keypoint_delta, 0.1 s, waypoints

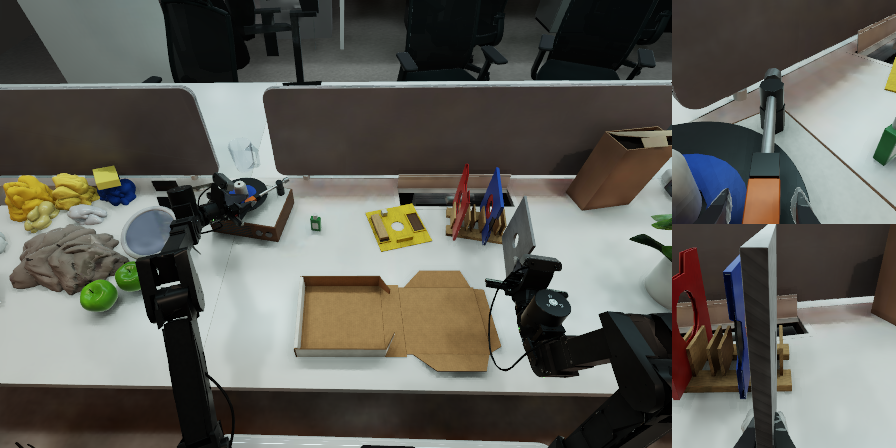R 424 689 473, 22 11 97, 98 1 -22, 6. L -265 703 709, 71 24 66, 69 -1 -73, 29. Camera 819, -1 75 66, 100 2 0

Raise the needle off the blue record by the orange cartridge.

R501501500506499499494499501 L500499499487500514512500487
